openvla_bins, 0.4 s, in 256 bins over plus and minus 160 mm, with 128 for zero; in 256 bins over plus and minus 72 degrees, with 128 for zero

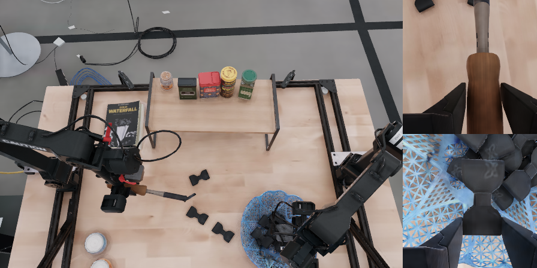R 282 307 915, 2 41 91, 9 -91 41, 33. L -192 154 896, 34 52 78, -12 85 -51, 30. Camera 1033, 0 -42 -91

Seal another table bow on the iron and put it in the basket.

133 137 147 128 128 128 152 128 128 128 128 128 128 0
